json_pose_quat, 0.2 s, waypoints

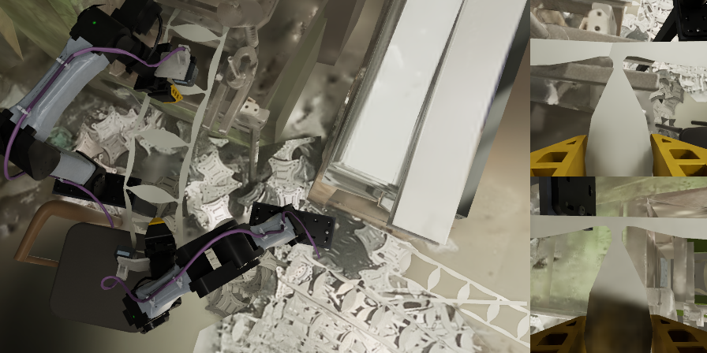R -73 55 812, 83 41 -38, 41 0 91, 35. L 222 45 947, -10 -58 -81, -100 5 8, 36. Camera -109 -204 1969, 17 3 -98, 20 -98 0
{"right": {"position": [-0.073, 0.055, 0.812], "rotation": [0.250, 0.501, 0.661, 0.500], "gripper": 0.035}, "left": {"position": [0.222, 0.045, 0.947], "rotation": [0.251, 0.663, -0.681, 0.183], "gripper": 0.036}}

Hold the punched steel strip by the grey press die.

{"right": {"position": [-0.061, 0.053, 0.819], "rotation": [0.290, 0.452, 0.654, 0.532], "gripper": 0.000}, "left": {"position": [0.225, 0.046, 0.946], "rotation": [0.246, 0.666, -0.680, 0.184], "gripper": 0.000}}
